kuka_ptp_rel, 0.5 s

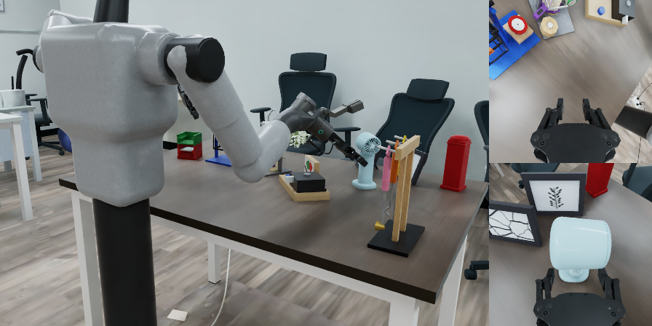R joints 38 2 -9 -70 46 38 -68, 638 -335 91, 57 -51 -64, -67 -74 -1, 72. L joints -120 52 129 -84 -92 51 -44, 467 189 208, 6 -57 -82, -69 -62 38, 32. Camera -606 -781 417, 79 56 -26, 58 -81 0

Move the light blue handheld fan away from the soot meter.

R: PTP_REL {A1 1.10, A2 0.44, A3 -0.34, A4 3.50, A5 -0.72, A6 -1.75, A7 1.79}
R: GRIP(72.1)
L: GRIP(32.5)
